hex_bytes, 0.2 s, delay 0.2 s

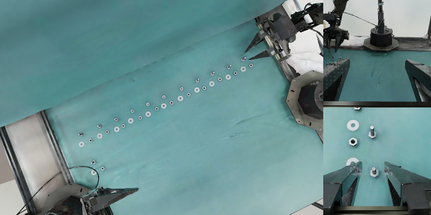R 314 702 266, -67 67 -33, -43 1 90, 24. L -45 453 -161, 89 -3 45, 45 0 -89, 62. Camera 760, 0 99 11, 100 0 0

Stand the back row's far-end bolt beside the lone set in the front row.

7818148798008008009F5800800800800800800000
